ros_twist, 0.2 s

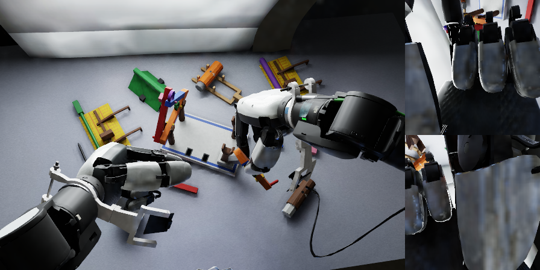R 357 -51 169, -44 48 -76, -89 -17 42, 18, tips 23 95 79, 27 54 85, 23 74 8, 40 72 -2, 58 70 -13. L 331 66 248, 49 -87 0, 52 29 -80, 32, tips 35 -100 70, 36 -47 77, 15 -76 6, 30 -74 -6, 46 -72 -18. Camera 166 40 744, 40 -2 -92, -6 -100 0

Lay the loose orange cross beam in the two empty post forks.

right_twist: {linear: {x: 0.018, y: 0.030, z: 0.072}, angular: {x: 0.47, y: 0.38, z: -0.31}}
right_gripper: {position: 0.000}
right_thumb: {thumb_x: 0.000, thumb_y: 0.000, thumb_z: 0.000}
right_index: {index_x: 0.000, index_y: 0.000, index_z: 0.000}
right_middle: {middle_x: 0.000, middle_y: 0.000, middle_z: 0.000}
right_ring: {ring_x: 0.000, ring_y: 0.000, ring_z: 0.000}
right_little: {little_x: 0.000, little_y: 0.000, little_z: 0.000}
left_twist: {linear: {x: 0.007, y: -0.020, z: 0.063}, angular: {x: -0.33, y: 0.17, z: 0.39}}
left_gripper: {position: 0.029}
left_thumb: {thumb_x: 0.000, thumb_y: 0.000, thumb_z: 0.000}
left_index: {index_x: 0.000, index_y: 0.000, index_z: 0.000}
left_middle: {middle_x: 0.000, middle_y: 0.000, middle_z: 0.000}
left_ring: {ring_x: 0.000, ring_y: 0.000, ring_z: 0.000}
left_little: {little_x: 0.000, little_y: 0.000, little_z: 0.000}
